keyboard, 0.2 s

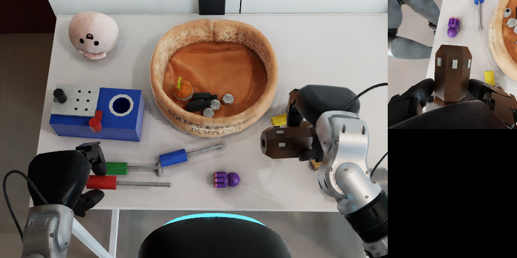R 144 750 309, -26 94 -22, -21 17 96, 48, tips -17 55 129, -18 112 126, -50 44 58. L -174 769 252, 34 92 21, 13 -26 95, 23, tips 9 65 123, 9 93 127, 46 41 54. Camera 849, -3 92 40, 100 3 0

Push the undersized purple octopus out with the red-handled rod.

R> d7 f1 w4 x48 L> a3 f5 s1 k1 l1 x14
